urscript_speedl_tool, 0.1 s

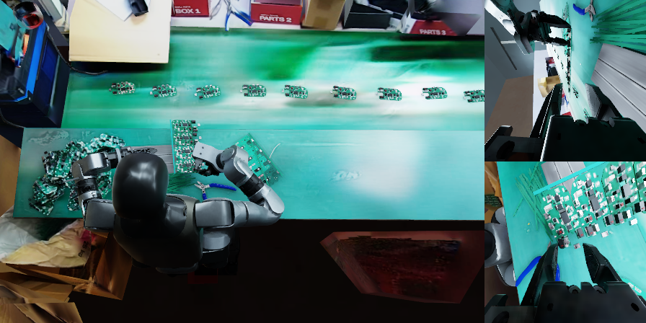R -124 1301 391, -61 79 8, 27 11 96, 37. L -275 1268 422, 90 33 29, -33 94 -4, 33. Camera 1360, 0 95 30, 100 0 0

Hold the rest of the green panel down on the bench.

speedl(in_tool([0.021, -0.003, 0.016, 0.00, 0.05, 0.05]), a=5) # right
rq_move(255) # right
speedl(in_tool([0.003, 0.003, 0.006, -0.02, -0.01, -0.03]), a=5) # left
rq_move(155) # left
